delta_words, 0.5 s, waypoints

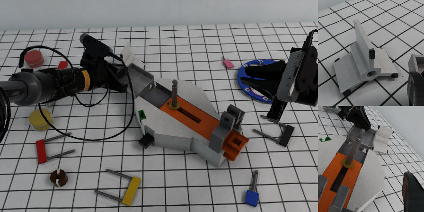R 166 398 396, -79 28 54, 41 -40 82, 15. L -104 508 542, 57 44 69, 77 1 -64, 3. Camera 581, -2 77 63, 100 2 0

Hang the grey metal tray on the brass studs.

R right 0 tipaway 0 close 1 L right 6 down 6 near 2 tipnear 4 tipleft 3 close 3
